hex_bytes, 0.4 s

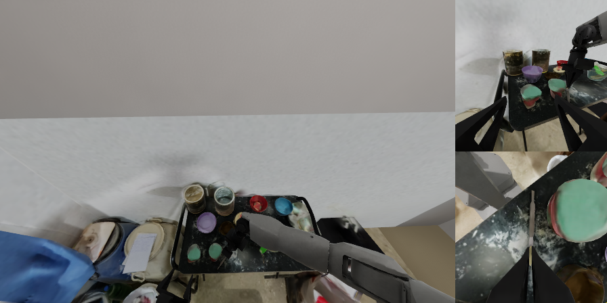R 21 881 214, -29 91 -28, -79 -6 61, 4. L -190 790 100, 28 5 96, 96 0 -28, 84. Base. Camera 897, 0 67 74, 100 0 0

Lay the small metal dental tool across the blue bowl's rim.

7B97327DD882812870FFF8008008008008008000D9800800800
